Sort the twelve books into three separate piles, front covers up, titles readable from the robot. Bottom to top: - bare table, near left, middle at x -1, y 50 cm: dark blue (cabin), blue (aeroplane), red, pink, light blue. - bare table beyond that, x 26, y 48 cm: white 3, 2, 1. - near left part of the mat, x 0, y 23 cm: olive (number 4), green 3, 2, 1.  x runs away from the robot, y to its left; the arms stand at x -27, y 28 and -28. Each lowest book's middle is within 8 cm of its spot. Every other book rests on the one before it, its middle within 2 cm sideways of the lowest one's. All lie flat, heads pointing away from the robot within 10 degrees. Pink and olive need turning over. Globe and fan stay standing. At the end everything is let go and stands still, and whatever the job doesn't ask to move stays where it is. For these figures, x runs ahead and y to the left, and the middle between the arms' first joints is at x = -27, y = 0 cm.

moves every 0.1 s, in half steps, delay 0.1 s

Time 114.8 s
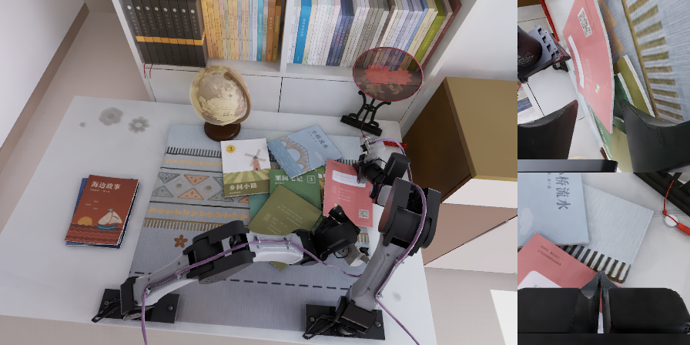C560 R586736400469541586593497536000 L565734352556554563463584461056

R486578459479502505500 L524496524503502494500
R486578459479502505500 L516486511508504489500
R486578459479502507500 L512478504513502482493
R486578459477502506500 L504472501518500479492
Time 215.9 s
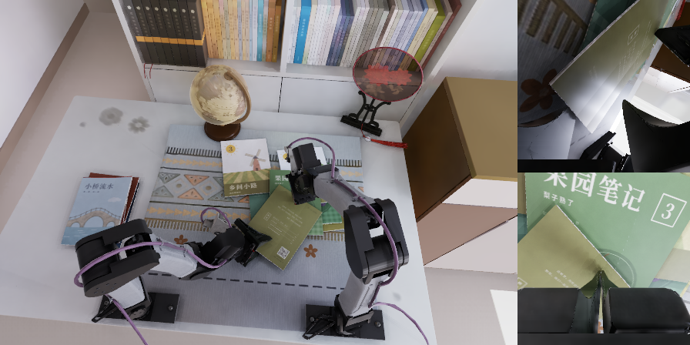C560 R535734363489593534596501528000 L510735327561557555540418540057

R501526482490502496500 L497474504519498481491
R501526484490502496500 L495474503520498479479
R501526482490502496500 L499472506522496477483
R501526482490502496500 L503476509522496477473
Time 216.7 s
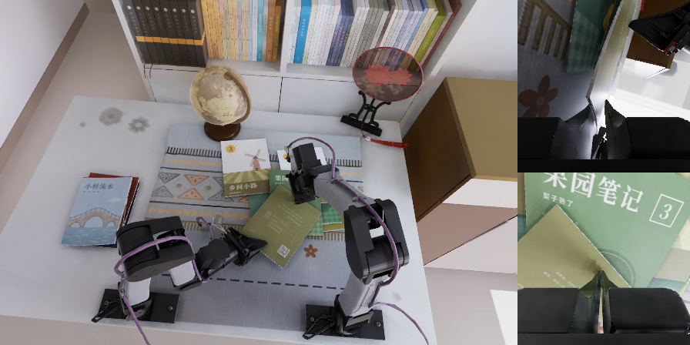C560 R535734363489593535596501528000 L509732326571532562522405523010

R504500488490502496500 L502488511503494494491
R503466492490500498520 L502466511503492492491
R502432498494500499520 L502444511506492487491
R493408519506500501528 L500428510509492485491
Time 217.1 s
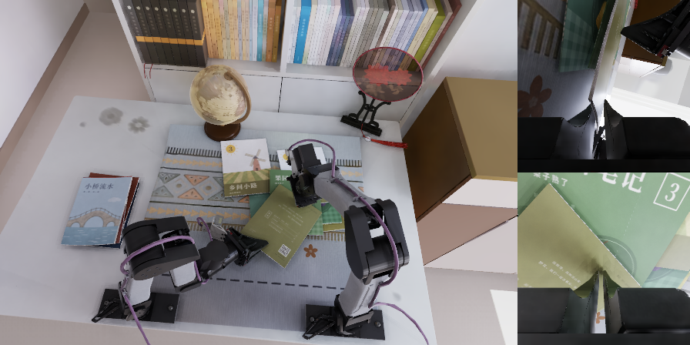C560 R537733358493597525596500528020 L510729326572529563520404521008

R489394533513500504513 L497430508508494487493
R489386531515500505520 L493440503505494493500
R489380531517500505513 L496432501508496489500
R489378531519500505520 L492422497508496489500
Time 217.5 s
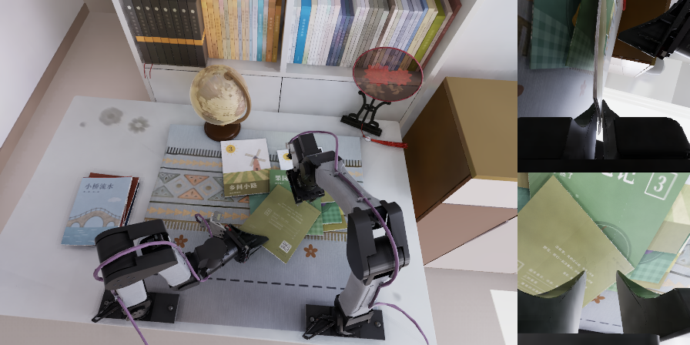C560 R537722359493597523596500528045 L509722327571527565518404520004

R490380527517500505513 L491418492508498489497
R490382523517500505520 L493402491511498484497
R491382521517500505513 L496400487511500484497
R491408519517500505507 L500424490509500485497
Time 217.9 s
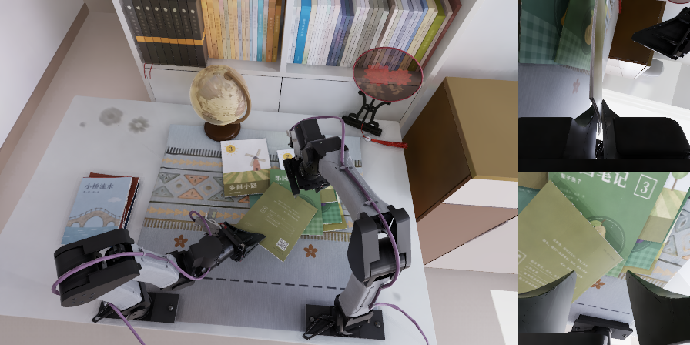C560 R537709360493597523596500528070 L506715326570528565520404520004

R491432519517500505500 L505436497509500485497
R494452511513500504500 L508452499508500487497
R494456509512500504500 L509458497508500487497
R494456511513500504500 L510454500509500485497
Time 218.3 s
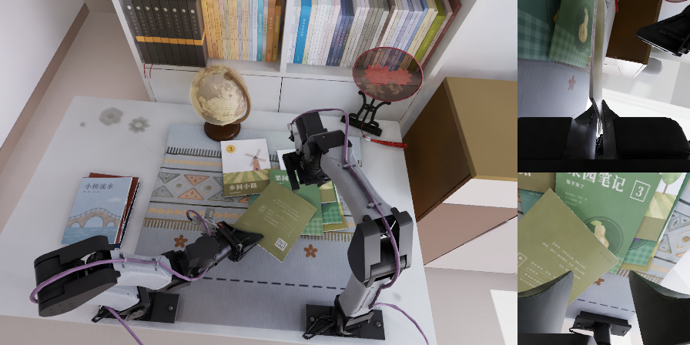C560 R536706361493597525596500528070 L506713325570527566519404519004

R494456511513500504500 L508456499506500487497
R494462509512500504500 L506464499506500489497
R497474506508500503500 L506474501503500492497
R498488502 L506486501
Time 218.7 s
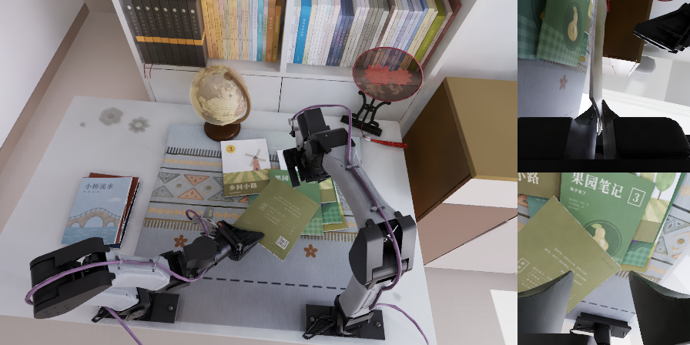C560 R536701363491595530596500528070 L506709325571522566515403517004

L504490501
L504490501
L504492501
L504494501
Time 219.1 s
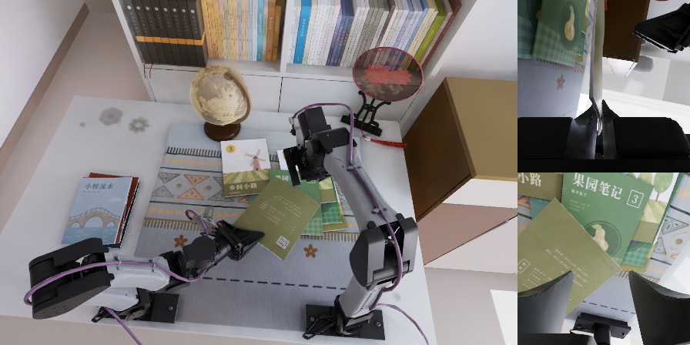C560 R536700362491595530596500528070 L506708325572521567514402516004

L504496501
L504496501
hold
hold
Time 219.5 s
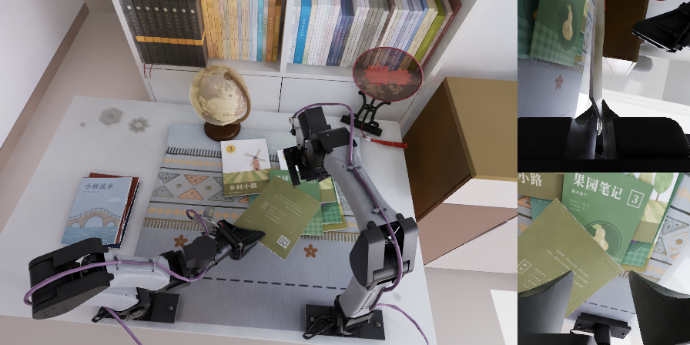C560 R536700362491595530596500528070 L507707325572521566514402516004

hold
hold
R500476490504500501483 L502482500495500503497
R498450477508498501483 L506462499493500507497
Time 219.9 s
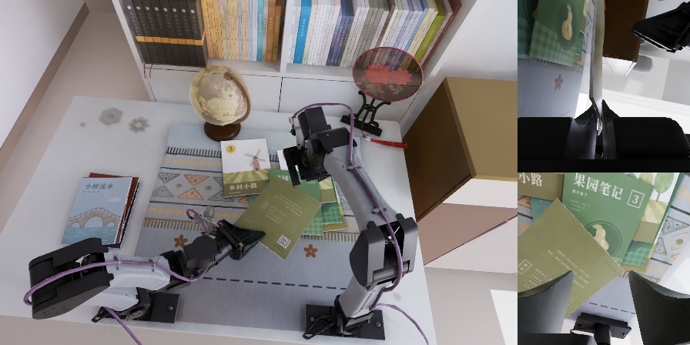C560 R536700362491595530596501528063 L507709325571525566517403518004

R496426473513498504472 L512436498489500504497
R494410473519498505482 L519420497489500502497
R494410473521498506472 L519426497485498508497
R495418471517498505482 L517432495484498512497
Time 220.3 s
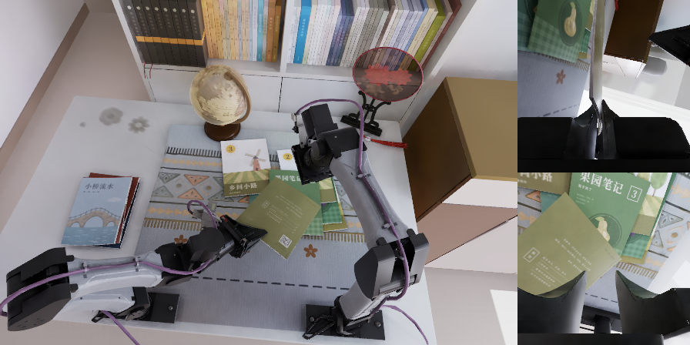C560 R536685356488592537595501530023 L508699324567539563529408526004

R497424469515498505472 L513438496493502519497
R497424471515498505482 L509442495502506525497
R499450482512498502494 L505450497509510530497
R499474494508500501500 L501460496517516535497
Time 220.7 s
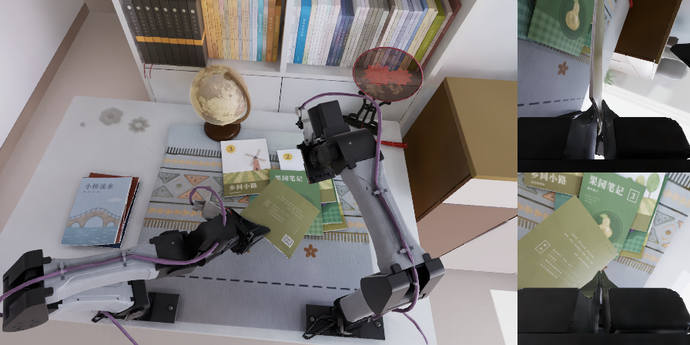C560 R535674352484588544595501531000 L509690322563550559544414527004

R500496498 L498474500520518540497
L496486501519520544497
R500504500 L493494503521520546497
L491494503523522546497
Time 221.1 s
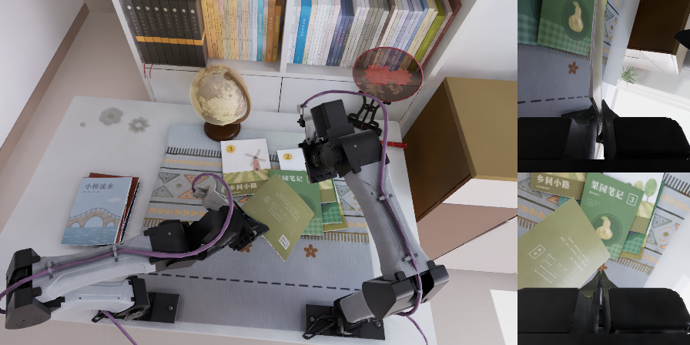C560 R535674352484588545595501531000 L507686321558558558561423516004

L487494504523524544497
L485498506523524544497
L483500507525524547497
L482504509525524547497
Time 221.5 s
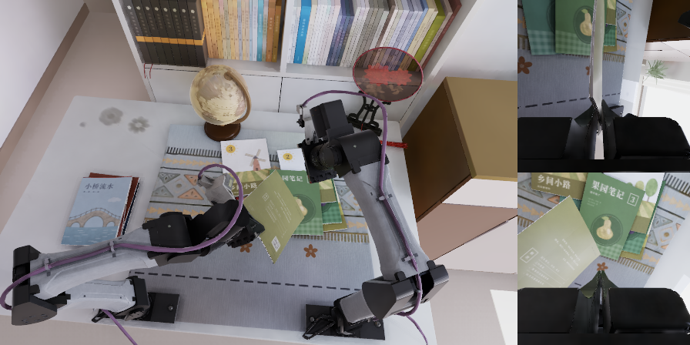C560 R535674352484588545595501531000 L504684320552564557577437501004

L480506511525526547497
L478506513525526547497
L476506512525526547497
L475508514525526547497
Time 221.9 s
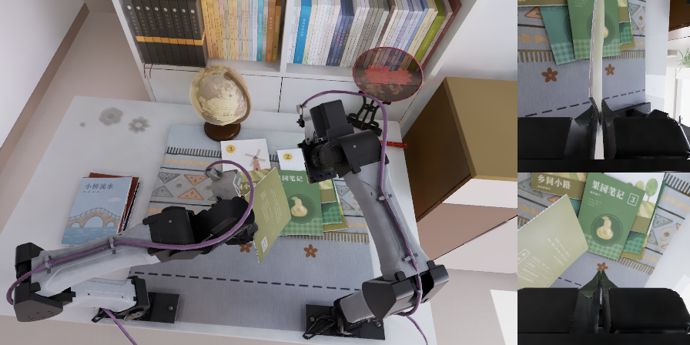C560 R535674352484588545595501531000 L500683320545568558588455484004

L473510516524526549497
L471512518524526549497
L471514518522526548497
L468514519522526548497
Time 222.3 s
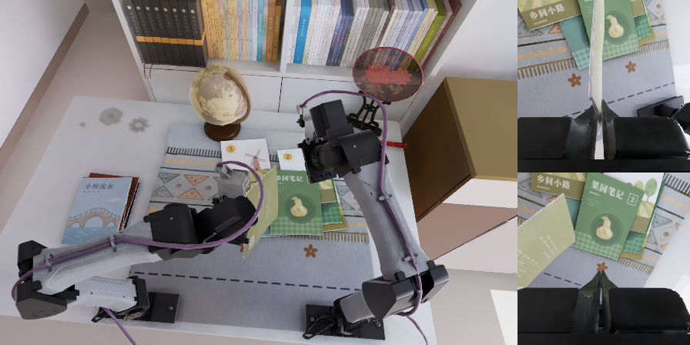C560 R535674352485588545595501531000 L495683321539571559592477468004

L468514521524526549497
L466516521524526549497
L464516520524526551497
L464518522524526553497
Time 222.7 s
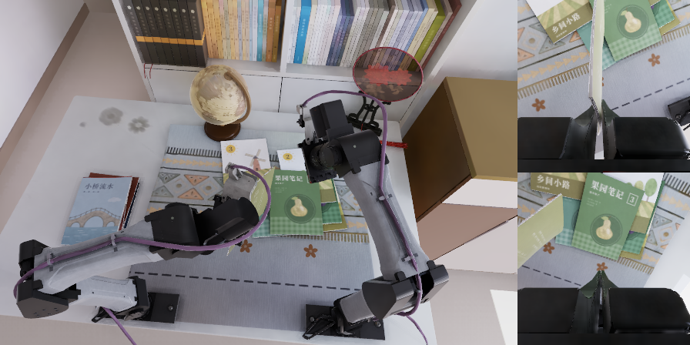C560 R535674352485588545595501531000 L490684322532572562589499454004

L462520524524526553497
L462522524524526553497
L456528523523526555497
L450536522521524558497
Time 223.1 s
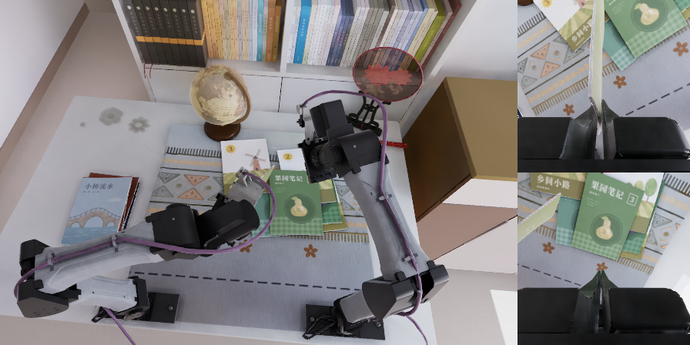C560 R535674352485588545595501531000 L486683325527570566580521444004

L445542523521524560497
L445538523523524558497
L444538523523522556497
L445532523523522555497
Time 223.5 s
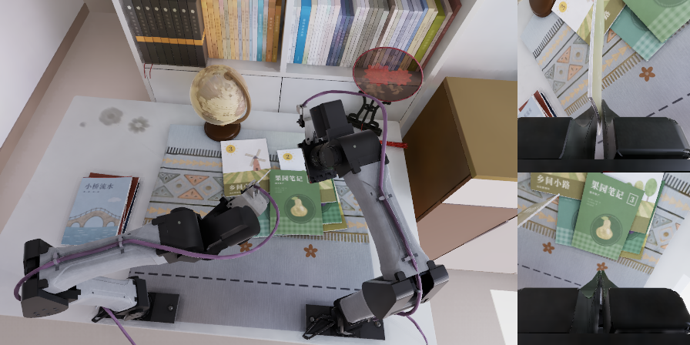C560 R535674352485588545595501531000 L479688328518570569564545438004

L444532523523520555497
L444534523525520557497
L442536523525520559497
L442536523525518559497
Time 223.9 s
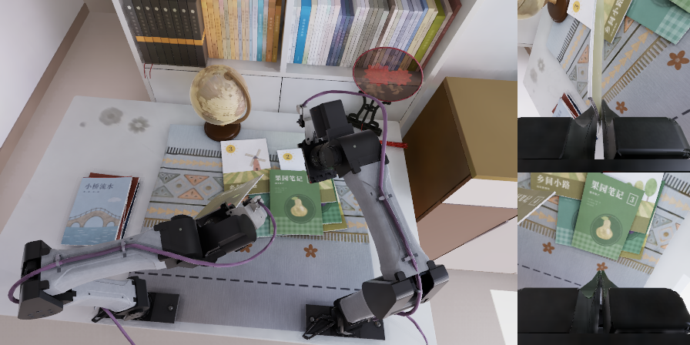C560 R535674352485588545595501531000 L473692330512566575545563437004

L440538523525516559497
L438542522527514559497
L434546522527514559497
L432548519528512561497
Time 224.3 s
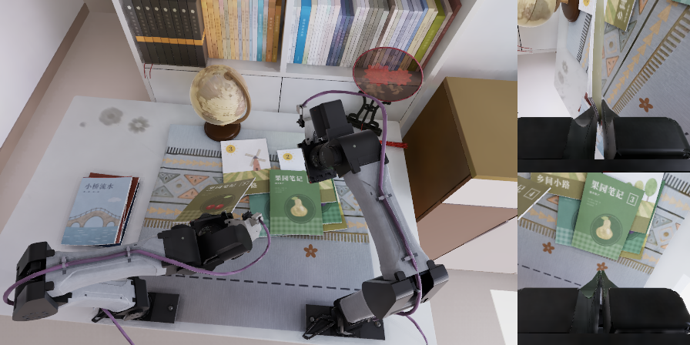C560 R535674352485588545595501531000 L466699333505559581524578442004

L426554516531504558497
L422562516534498554497
L431548511527496543497
L434544505527492535497
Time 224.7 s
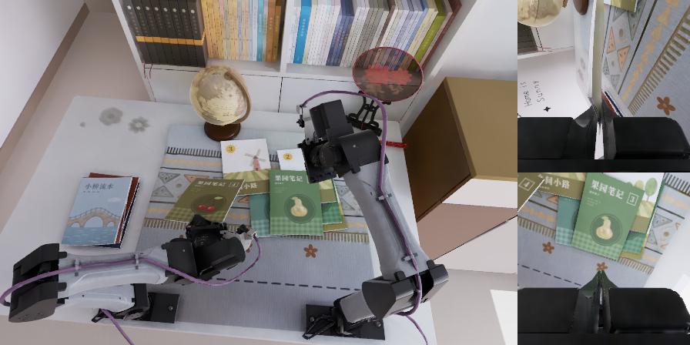C560 R535674352485588544595501531000 L458708336497546589506589454004

L440544504526490527497
L439548500524488524497
L441542499518488527497
L448536498514490525497
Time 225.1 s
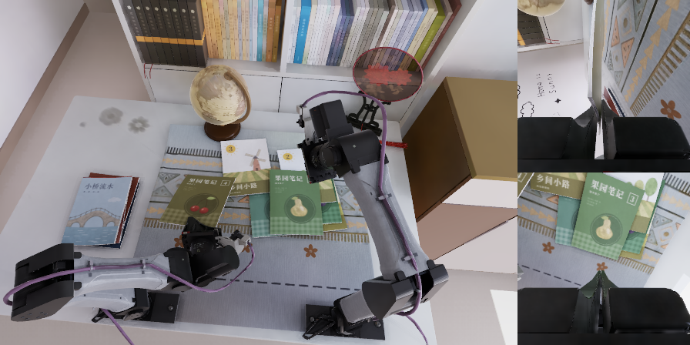C560 R535674352485588544595501531000 L454714337493538592505593462004

L456532497513490520497
L458532497511492520497
L458530495511492520497
L458526495509492520497
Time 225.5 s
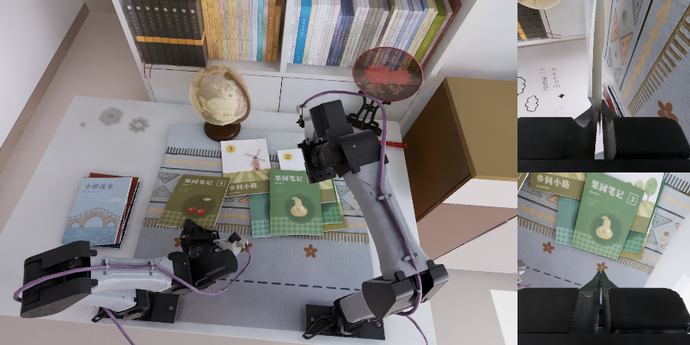C560 R535674352485588544595501531000 L452718337491533594505594467004

L458526495509492520497
L460524496509494518497
L460524496507494519497
L461518494505494521497
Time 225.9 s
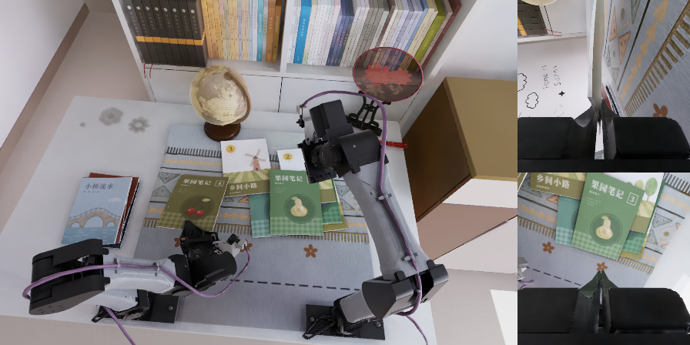C560 R535674352485588544595501531000 L451720337490531595506595470004

L463514494505494521497
L464510494505494517497
L466510495503494517497
L466510495503494517497
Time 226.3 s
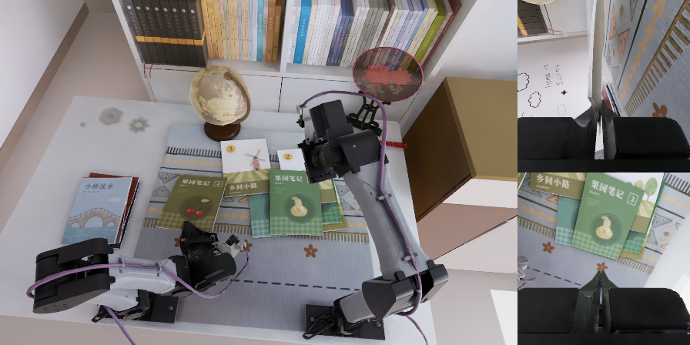C560 R535674352485588544595501531000 L451721337490530595504595470004

L468510495503494517497
L472508495504496513497
L482502497503496509497
L492500499
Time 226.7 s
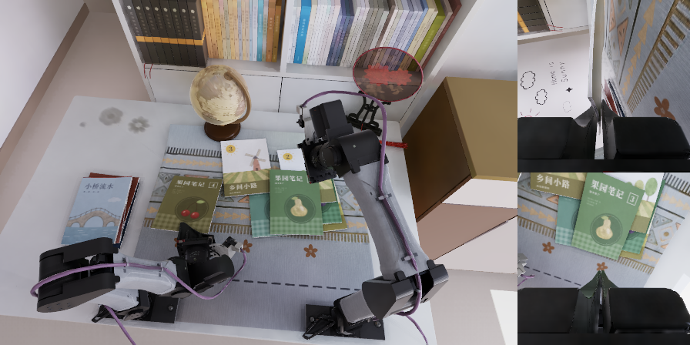C560 R535674352485588544595501531000 L447722336486528595499596471004

hold
hold
hold
hold
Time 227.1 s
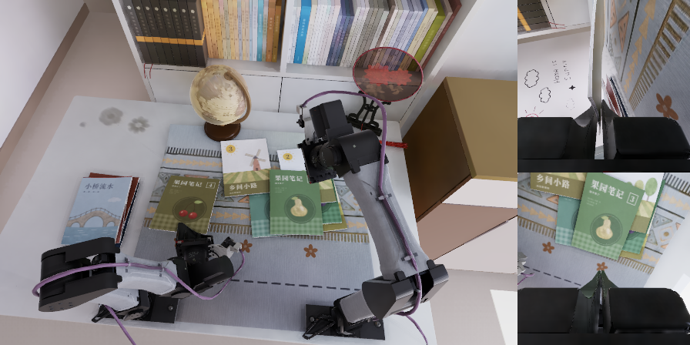C560 R535674352485588544595501531000 L446722336485528595497596472004

hold
hold
hold
L504498503
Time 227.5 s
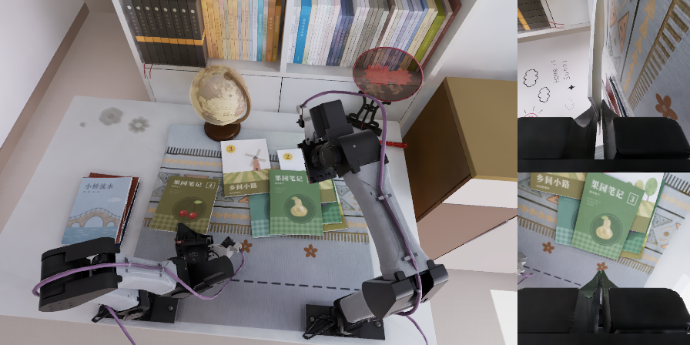C560 R535674352485588544595501531000 L446722336485528595498596472004

L504498503
L504498501
L504498501
L504498501
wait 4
L502522502500502500497
L502544502
L490560498497504508497
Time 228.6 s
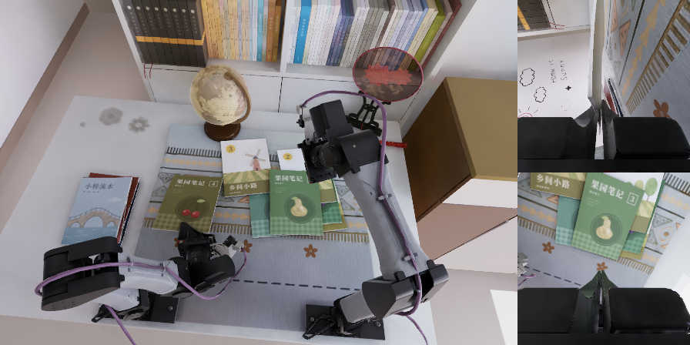C560 R535674352485588544595501531000 L450723337487526596505596474004

L475566492493502517497
L475550492491502515514
L477540490490502511509
L481540491479502503513
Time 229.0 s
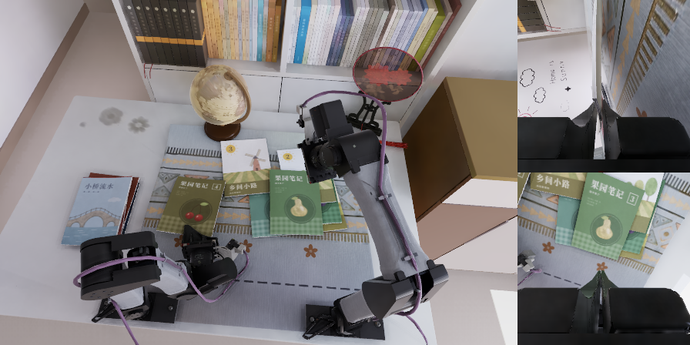C560 R535674352485588544595501531000 L449730337486526596500596474014

L481544491468502497506
L487546492460500487508
L499544496455498476505
L506544499454496474509
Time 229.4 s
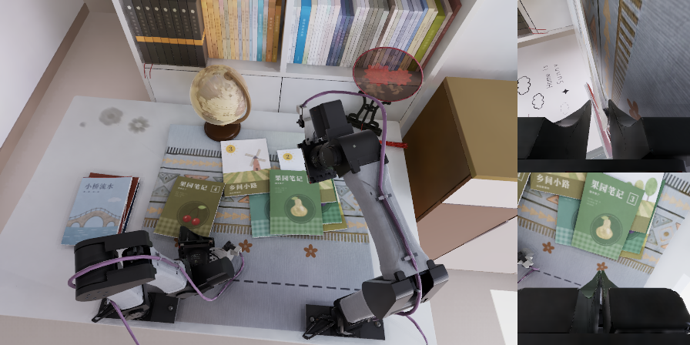C560 R535674352485588544595501531000 L446734336484540590497591459023

L508544499452498474506
L510536489461500479500
L509530481470502483500
L508526475478502486500
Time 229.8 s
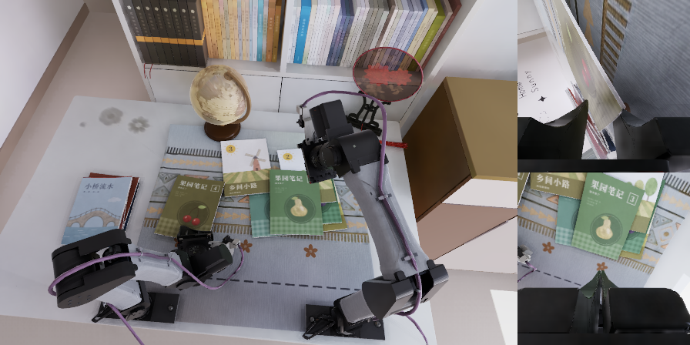C560 R535674352485588544595501531000 L445738336486557581503582443029

L506522475482500487500
L508516473488500488500
L511514471492500489500
L507514469492498489500
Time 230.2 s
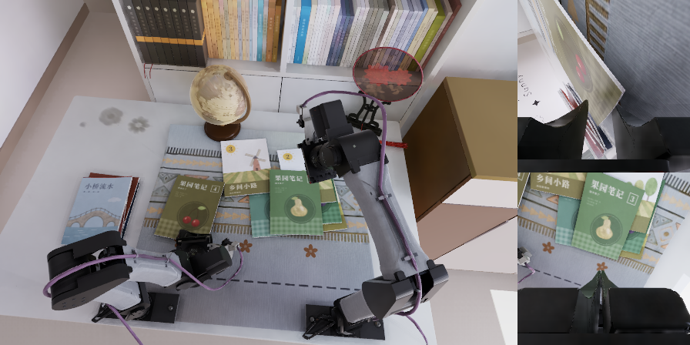C560 R535674352485588544595501531000 L445739333486560579503580440029

L503512468494498489500
L503512468494496487500
L503512468494496487500
L502492462492496489505
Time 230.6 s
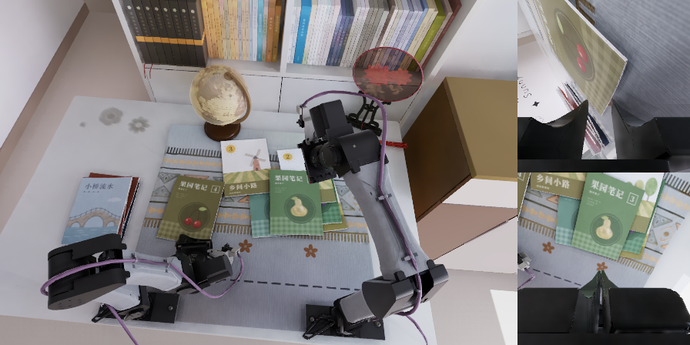C560 R535674352485588544595501531000 L445739329487561578503579439029

L503472456490496488505
L511440457489494482507
L517422460489494478500
L518416462484492475506
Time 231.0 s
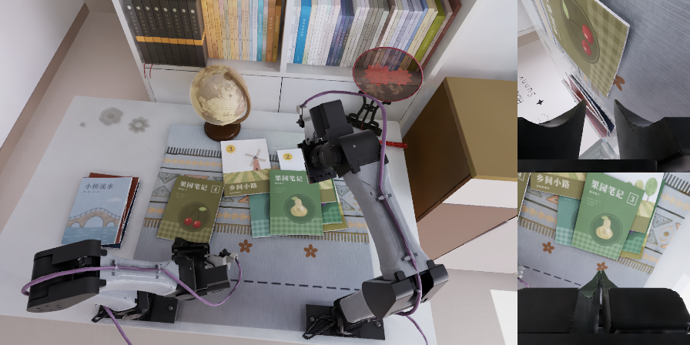C560 R535674352485588544595501531000 L444728323485563577500577437037

L516418464477492478500
L512456474481494483500
L511492480484496485500
L501516482487498494500
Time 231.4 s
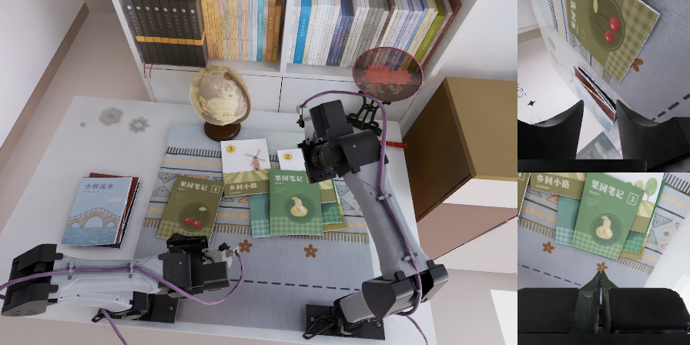C560 R535674352485588544595501531000 L447715321489567573508574433041

L497516483488498498500
L496514485490498498500
L496514487490498498500
L498512489492498497500
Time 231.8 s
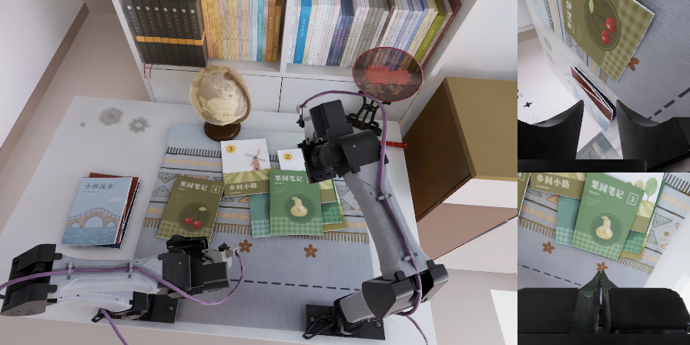C560 R535674352485588544595501531000 L447716319489569571509572431041

L497508491
L497506495
L498504498
L498502500
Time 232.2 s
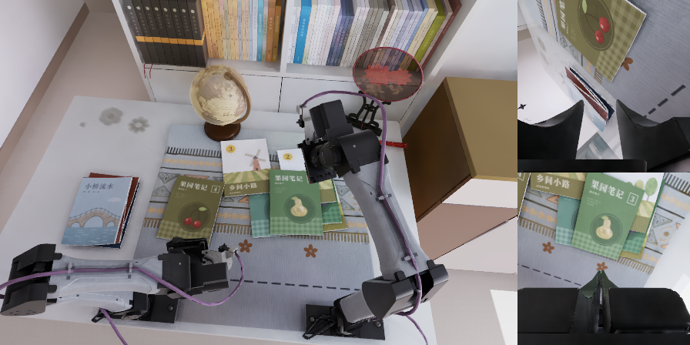C560 R535674352485588544595501531000 L447717318490571570510570430041

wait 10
L518500501496494489500
L538500500490488476500
L555498499483482467500
L569494501480476458500
L575494502477474458500
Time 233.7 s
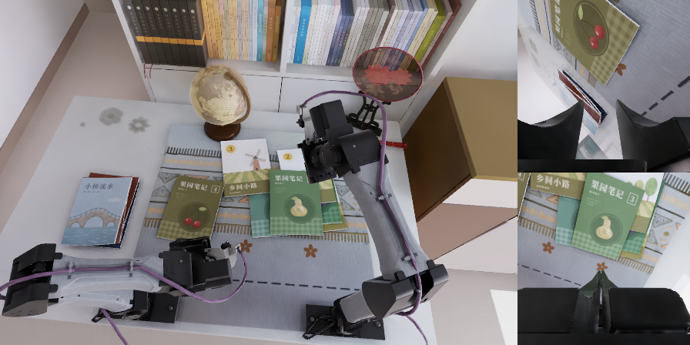C560 R535674352485588544595501531000 L452718318494575565522565427041

L575496500475472457500
L577498502474472459500
L579498503473472457500
L580496507472472459500
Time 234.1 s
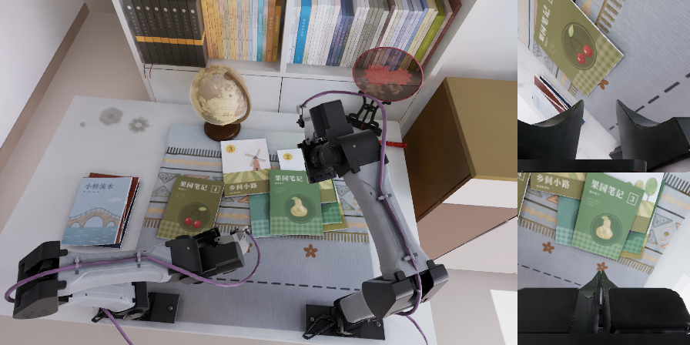C560 R535674352485588544595501531000 L463718318501583556543550425041

L582494509470474459500
L586494518468474458500
L586492522468476458500
L588492531466476460500
